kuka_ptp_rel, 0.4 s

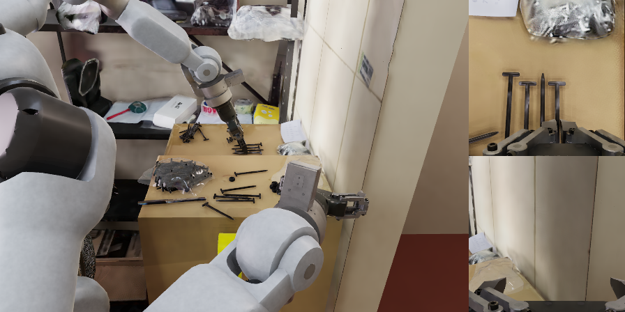R joints -104 58 70 133 43 -32 -22, 425 -334 198, 93 28 -24, 28 -96 -1, 102. L joints -42 -75 122 -69 -126 27 12, 662 87 12, 32 -27 -91, -64 -77 1, 5. Camera -141 -630 595, 63 60 -49, 69 -72 1

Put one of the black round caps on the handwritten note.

L: PTP_REL {A1 -0.30, A2 -0.05, A3 0.03, A4 -0.31, A5 0.09, A6 -0.02, A7 -0.29}
L: GRIP(13.8)
